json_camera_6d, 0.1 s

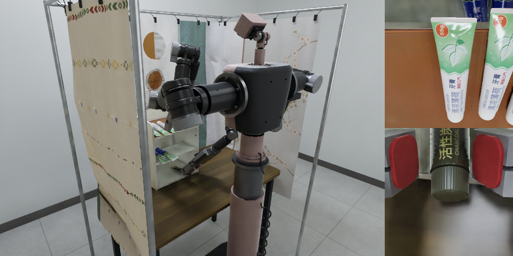R -40 271 1506, -60 56 57, 64 -9 76, 32. L -82 -9 1310, -24 76 60, -79 20 -58, 106. Camera 805, 0 -94 -34
{"right": {"position": [-0.040, 0.271, 1.506], "rotation": [-0.477, -0.823, 0.307, 0.642, -0.088, 0.761], "gripper": 0.032}, "left": {"position": [-0.082, -0.009, 1.310], "rotation": [0.561, 0.617, -0.552, -0.791, 0.204, -0.576], "gripper": 0.106}}

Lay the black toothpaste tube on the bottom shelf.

{"right": {"position": [-0.040, 0.268, 1.506], "rotation": [-0.478, -0.822, 0.308, 0.643, -0.089, 0.761], "gripper": 0.041}, "left": {"position": [-0.082, -0.009, 1.310], "rotation": [0.561, 0.616, -0.553, -0.792, 0.204, -0.576], "gripper": 0.106}}
